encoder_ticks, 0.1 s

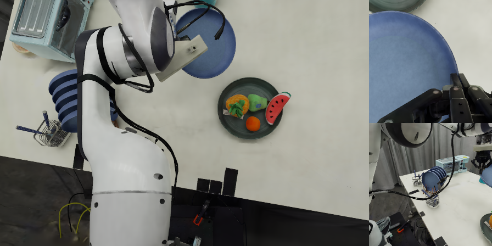R joints -27 31 29 -76 -20 102 -28, 693 -90 277, -2 -9 -100, -51 86 -7, 4. Camera 421 -205 926, 13 15 -98, -2 -99 -15
1742,2398,2380,1178,1823,3213,1732,4

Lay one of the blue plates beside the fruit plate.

1769,2484,2353,1255,1758,3186,1663,0
